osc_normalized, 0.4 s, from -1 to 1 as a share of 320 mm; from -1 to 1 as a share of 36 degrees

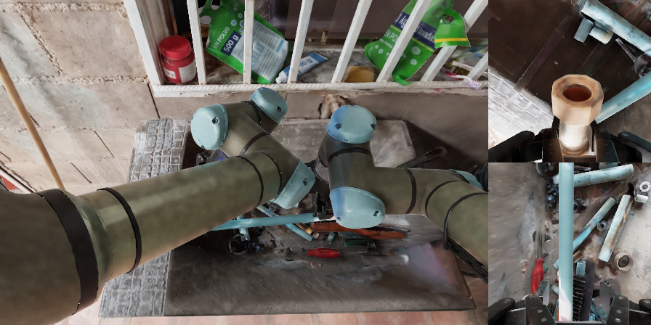R 390 -197 198, 0 -1 -100, 100 7 0, 60. L 420 87 201, -20 48 -85, -74 -64 -19, 32. Camera 78 2 892, 53 -2 -85, -2 -100 2

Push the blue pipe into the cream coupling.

[-0.009, -0.005, -0.029, 0.000, 0.000, 0.000, -0.36, -0.019, 0.001, -0.002, 0.083, -0.114, -0.278, 1.00]
